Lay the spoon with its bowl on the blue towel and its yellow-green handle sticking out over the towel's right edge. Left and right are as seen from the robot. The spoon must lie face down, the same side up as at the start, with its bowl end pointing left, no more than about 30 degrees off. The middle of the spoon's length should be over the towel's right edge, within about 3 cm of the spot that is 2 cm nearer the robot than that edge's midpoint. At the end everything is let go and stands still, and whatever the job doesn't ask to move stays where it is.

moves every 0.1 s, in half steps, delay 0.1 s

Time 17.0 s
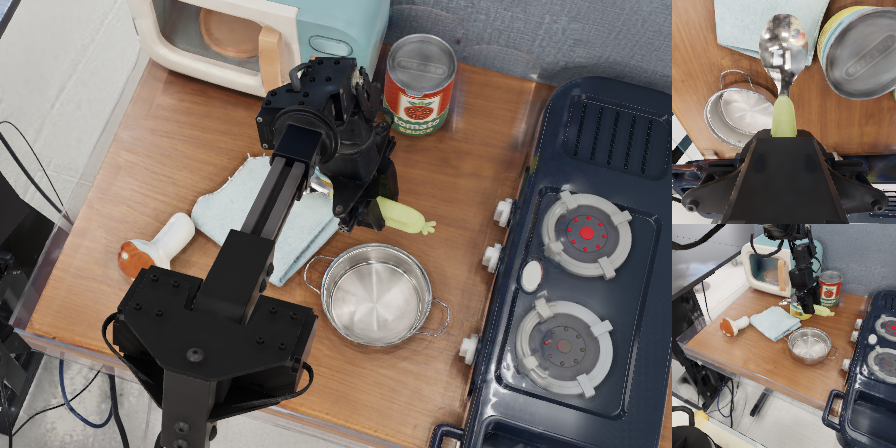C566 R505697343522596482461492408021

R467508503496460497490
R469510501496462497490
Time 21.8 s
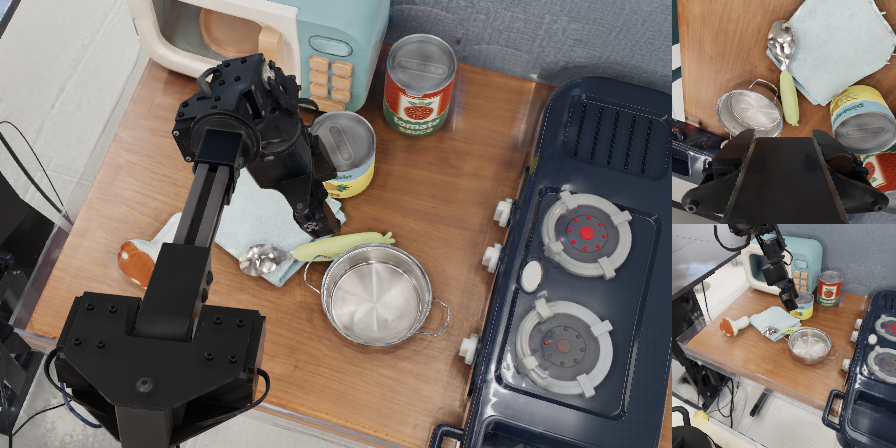C566 R494692344532594486508483402049

R496494501
R496496499
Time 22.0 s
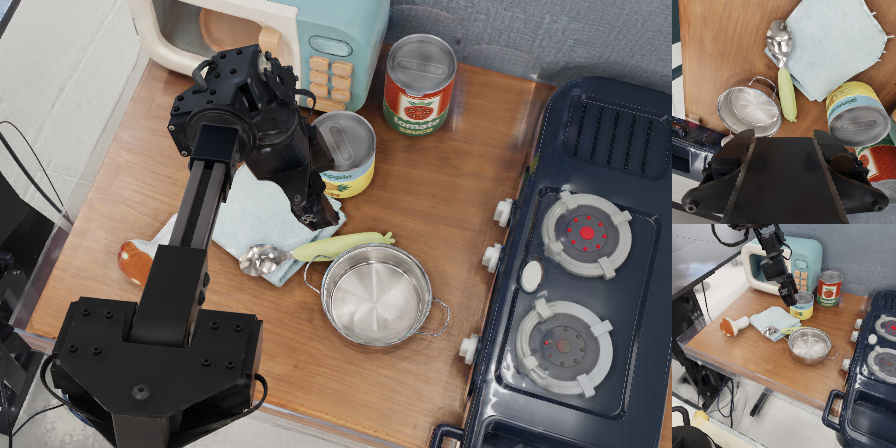C566 R494690344532594487508484402049

R496496499
hold
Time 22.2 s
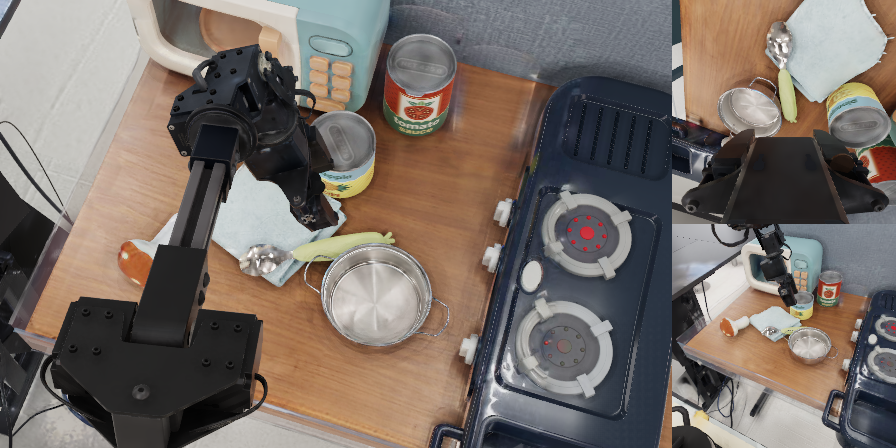C566 R494690344532594487508483402049

hold
hold
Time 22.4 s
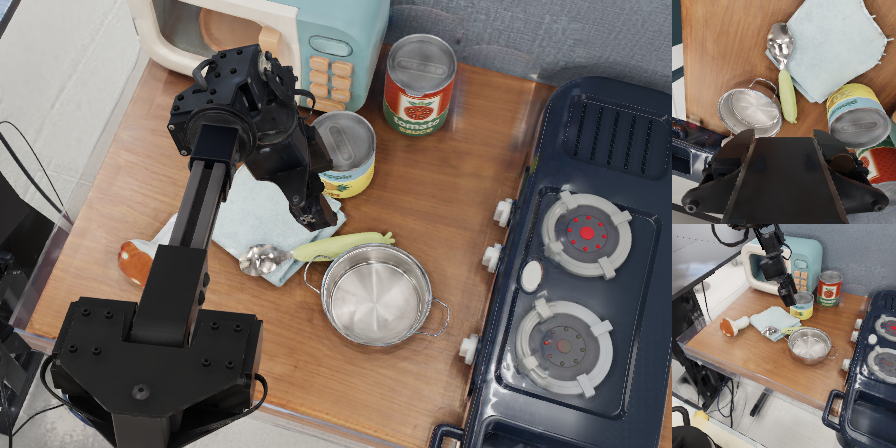C566 R494690344531594487508483402049

hold
R483510491507498505500
R464522484513498510500
R451536478516498513500
